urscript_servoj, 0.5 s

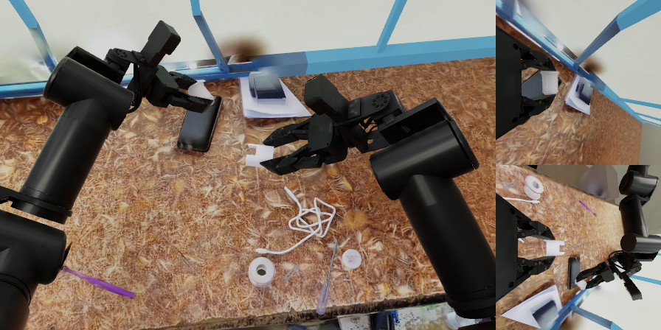R joints -51 -17 42 -81 0 34 76, 511 61 120, -7 74 -67, 100 8 -1, 43. L joints -48 28 -22 -64 -1 42 -55, 671 258 56, 50 -48 -72, -69 -72 0, 60. Camera 165 22 740, 45 11 -89, 23 -97 0
servoj([-0.8942, -0.2900, 0.7383, -1.4108, 0.0058, 0.5877, 1.3319]) # right
rq_move(149) # right
servoj([-0.8367, 0.4907, -0.3829, -1.1199, -0.0105, 0.7309, -0.9555]) # left
rq_move(107) # left

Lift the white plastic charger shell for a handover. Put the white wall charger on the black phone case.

servoj([-0.8987, -0.2898, 0.7382, -1.4055, 0.0058, 0.5800, 1.3326]) # right
rq_move(255) # right
servoj([-0.8333, 0.4888, -0.3808, -1.1156, -0.0102, 0.7223, -0.9505]) # left
rq_move(207) # left
